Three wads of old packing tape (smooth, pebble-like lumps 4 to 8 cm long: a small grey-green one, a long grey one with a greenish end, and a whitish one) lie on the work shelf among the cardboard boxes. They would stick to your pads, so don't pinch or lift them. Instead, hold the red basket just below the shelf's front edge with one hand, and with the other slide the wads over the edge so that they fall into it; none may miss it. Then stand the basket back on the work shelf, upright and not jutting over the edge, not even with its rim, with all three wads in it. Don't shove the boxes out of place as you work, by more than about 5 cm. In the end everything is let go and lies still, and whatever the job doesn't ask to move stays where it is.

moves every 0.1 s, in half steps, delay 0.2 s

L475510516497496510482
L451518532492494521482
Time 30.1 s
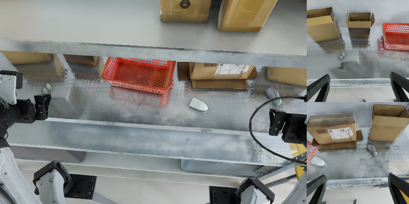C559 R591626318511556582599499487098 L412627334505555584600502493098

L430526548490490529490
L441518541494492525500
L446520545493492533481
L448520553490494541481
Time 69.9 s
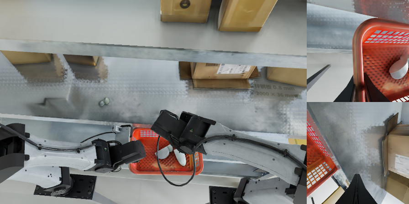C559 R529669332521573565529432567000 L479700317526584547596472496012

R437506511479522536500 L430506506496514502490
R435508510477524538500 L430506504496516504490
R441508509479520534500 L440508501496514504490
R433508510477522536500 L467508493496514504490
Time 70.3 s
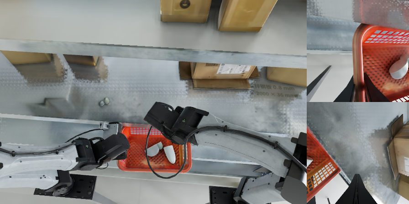C559 R521668334516579559545441567000 L468700321528584547595471495012

R427508510473524540500 L493510489494514505490
R415504517472528547500 L501510488492512505490
R411504518470530549500 L503508490494508503490
R409504516470530549500 L503508490494506503490
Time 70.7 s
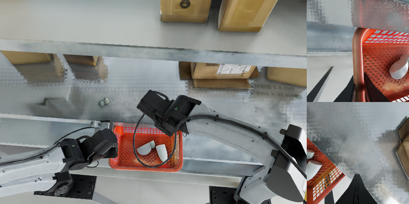C559 R513667337508586551561456566000 L462700322529583547595471493012

R407506514468530549500 L505506490494506503490
R407506514468530549500 L505506492494506503490
R407504516468530549500 L505506492496506502490
R407502516468530549500 L506500495
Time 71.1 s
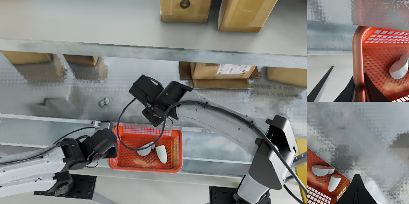C559 R501666341495591541577478560000 L461700321529584546596472492012

R405500518468530549500 L506498499
R405500520468528549500 L504496502
R402500523470528549500 L504496502
R400498525470528549500 L504496502
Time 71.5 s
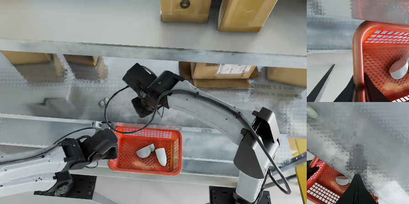C559 R490665345481593532587502549000 L461701320528585544596473491012

R398496527470528551500 L502496502
R398492529472528551500 L502496502
R398492531472526551500 L502496502
R398490533472526551500 L502496502
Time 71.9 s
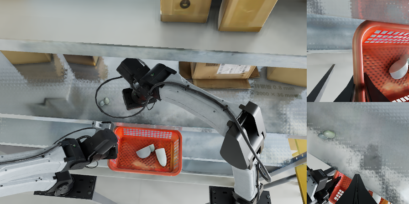C559 R478665349467591525591524534000 L461701320529585544596473491012

R396492533472526551500 L502496502
R398492533472526551500 L502496502
R399490535472524551500 L502496502
R399490535472524553500
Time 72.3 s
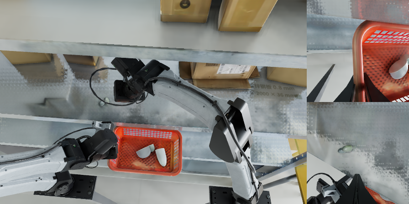C559 R467664353452585521588545517000 L461701320529585544596473491012

R401490537474522552500
R424492527481516540500
R428494524483514538500
R432494524483512536500
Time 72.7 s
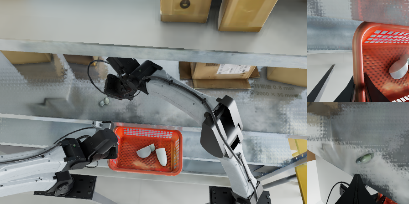C559 R456665357440577519579562500000 L462701321529585544596472491012

R430496524485512535500
R443498519488506529500
R451504512490504525500
R455504510492502523500
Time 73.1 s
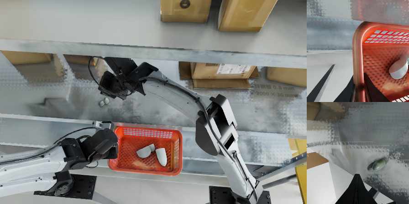C559 R450665360433571519571570488000 L462701321529585544596472491012

R457510508492502521500
R458520506490502519500
R460526505489500517500
R462530503489500515500
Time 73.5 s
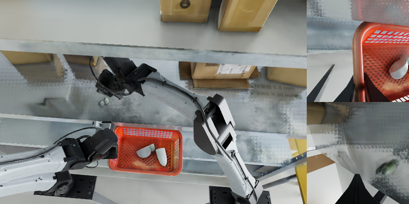C559 R447664362428567520565574484000 L462701321529585544596472491012

R464532503489500513500
R470526501491498511500
R474520500495496510500
R476514498497496510500
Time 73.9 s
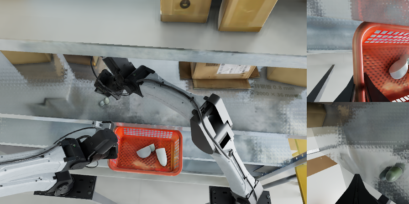C559 R445666363427565520561576479000 L462701321529585544596472491012

R476512498497494510500
R478514498497494508500
R480514498497494508500
R482514498499496506500
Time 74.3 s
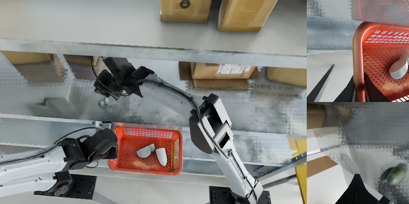C559 R444667363426564520560577478000 L462701321529585544596472491012

R488508499
R494502501
hold
hold
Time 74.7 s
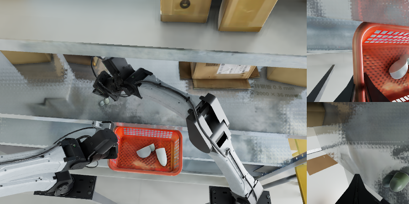C559 R442669363424562518558578478000 L462701321529585544596472491012

hold
R502504498
R502504498
R502504498
R502504498
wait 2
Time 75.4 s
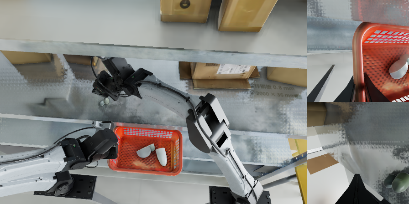C559 R442668364423561518558579478000 L462701321529585544596472491012

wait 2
R484510495500494498500
R465520489498490496500
R444528499500490500500
R434530504502492502500
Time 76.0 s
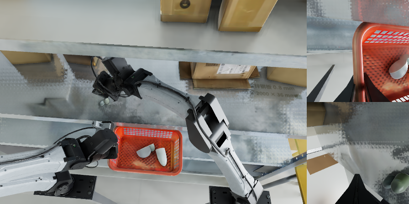C559 R441669364423562518558578478000 L462701321529585544596472491012

R452528504505494506500
R474522504507494507500
R508508497506496505500
R526494496507498507500
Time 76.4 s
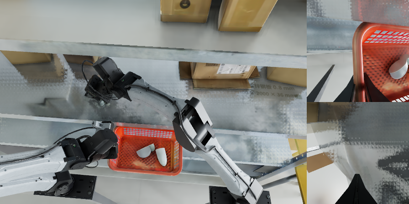C559 R432677364423562515559578480000 L462701321529585544596472491012

R541476492507500507500
R551466492506502503500
R556466493506506503500
R560466501506512503500
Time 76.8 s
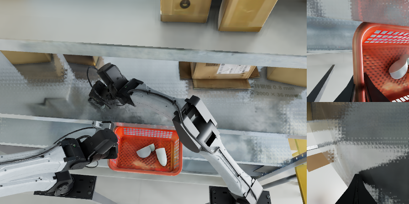C559 R436682361422561515558579480000 L462701321529585544596472491012

R568466502506516503500
R572464502504520504500
R580466497504524504500
R586466497504526504500
